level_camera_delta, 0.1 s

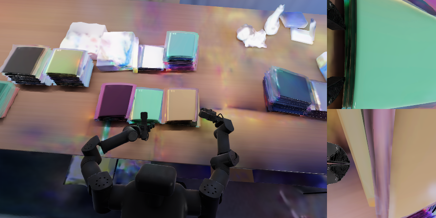R 348 1299 649, -27 67 69, 33 -61 72, 0. L -121 1299 523, -2 81 58, 100 0 2, 84. Camera 1331, 1 89 45, 100 -1 0

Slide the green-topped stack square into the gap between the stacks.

R468505506500499501500 L481484462499500500506
